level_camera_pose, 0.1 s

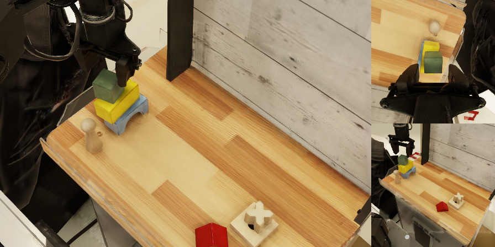R -100 484 415, -1 100 1, -90 -1 44, 48. Camera 591, 0 83 56, 100 0 0
R475621354499600501410499544048

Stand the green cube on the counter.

R475623353500600500410500544049
